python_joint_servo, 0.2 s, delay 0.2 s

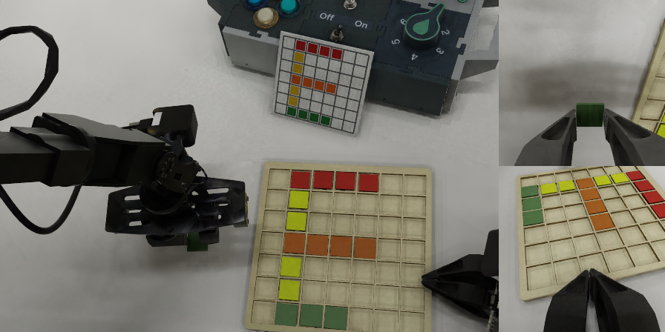R joints 9 43 67 -54 -67 -21, 190 -93 18, 23 81 -54, 96 -28 -1, 0. L joints -25 8 51 1 30 -30, 226 183 55, 0 -1 -100, 6 -100 1, 22. Camera 0 4 729, 42 16 -89, 7 -99 -14
right.servo_j([0.162, 0.756, 1.174, -0.939, -1.171, -0.363])
right.gripper.move(0.000)
left.servo_j([-0.442, 0.141, 0.892, 0.009, 0.517, -0.521])
left.gripper.move(0.022)

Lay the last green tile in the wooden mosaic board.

right.servo_j([0.167, 0.755, 1.172, -0.930, -1.156, -0.357])
left.servo_j([-0.704, 0.184, 0.847, 0.020, 0.523, -0.752])
left.gripper.move(0.012)
